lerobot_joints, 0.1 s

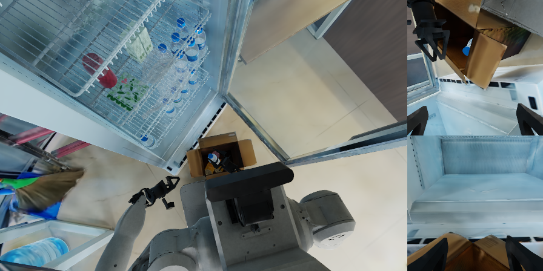R joints 26 -19 30 88 -2 33 7, 310 3 447, 77 64 -1, 64 -77 -1, 58. L joints -53 54 1 -121 -80 -36 4, 208 235 530, 23 -70 -67, -22 64 -74, 89. Camera 169 86 1746, 19 -5 -98, -25 -97 0
{"right_j1.pos": 26.3, "right_j2.pos": -18.6, "right_j3.pos": 30.0, "right_j4.pos": 88.2, "right_j5.pos": -2.2, "right_j6.pos": 33.4, "right_j7.pos": 6.7, "right_grip.pos": 65, "left_j1.pos": -53.1, "left_j2.pos": 54.2, "left_j3.pos": 1.2, "left_j4.pos": -120.8, "left_j5.pos": -79.7, "left_j6.pos": -36.4, "left_j7.pos": 4.0, "left_grip.pos": 99}

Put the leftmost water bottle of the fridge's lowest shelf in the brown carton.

{"right_j1.pos": 26.6, "right_j2.pos": -18.8, "right_j3.pos": 30.1, "right_j4.pos": 88.0, "right_j5.pos": -1.8, "right_j6.pos": 32.6, "right_j7.pos": 6.7, "right_grip.pos": 83, "left_j1.pos": -53.1, "left_j2.pos": 54.2, "left_j3.pos": 1.2, "left_j4.pos": -120.8, "left_j5.pos": -79.7, "left_j6.pos": -36.4, "left_j7.pos": 4.0, "left_grip.pos": 99}
